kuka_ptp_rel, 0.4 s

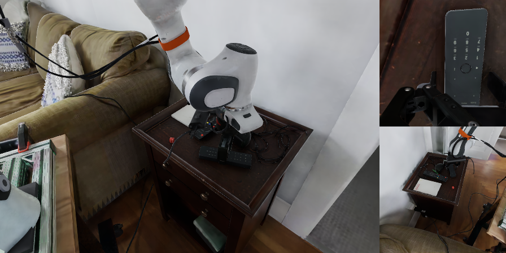R joints 1 41 -1 -119 5 158 41, 563 6 16, -3 -1 -100, 69 72 -3, 70. Camera 274 -357 522, 32 69 -64, 89 -45 -3

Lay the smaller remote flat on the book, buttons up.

PTP_REL {A1 0.05, A2 -0.25, A3 -0.03, A4 -0.51, A5 -0.03, A6 0.23, A7 0.04}
GRIP(25.6)
